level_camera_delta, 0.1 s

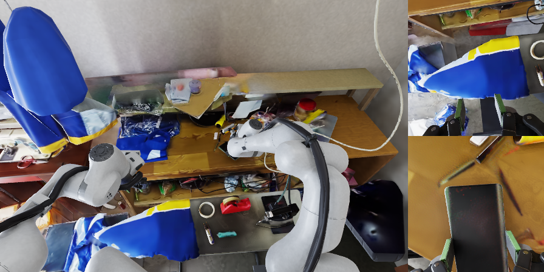R 161 1039 801, -23 94 25, 74 0 67, 77. L -307 822 432, -1 99 17, 100 -1 7, 48. Camera 1079, -1 75 67, 100 1 0

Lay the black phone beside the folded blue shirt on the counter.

R500496501500500501460 L500500500500500500501
